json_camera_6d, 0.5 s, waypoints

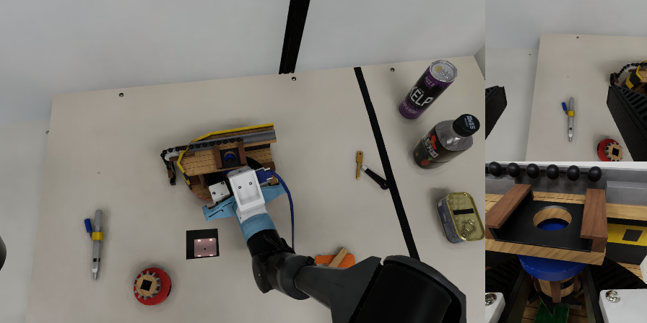R -25 10 702, -32 -66 67, 94 -32 13, 42. L -329 91 366, -7 -48 88, 99 -12 1, 95. Camera 710, 0 -39 -92
{"right": {"position": [-0.025, 0.010, 0.702], "rotation": [-0.130, -0.675, -0.726, 0.938, -0.321, 0.130], "gripper": 0.042}, "left": {"position": [-0.329, 0.091, 0.366], "rotation": [-0.095, -0.870, -0.483, 0.993, -0.115, 0.013], "gripper": 0.095}}

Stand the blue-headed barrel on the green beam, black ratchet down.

{"right": {"position": [-0.025, 0.013, 0.705], "rotation": [-0.132, -0.671, -0.730, 0.938, -0.322, 0.126], "gripper": 0.054}, "left": {"position": [-0.323, 0.092, 0.438], "rotation": [-0.096, -0.957, -0.275, 0.995, -0.102, 0.008], "gripper": 0.079}}
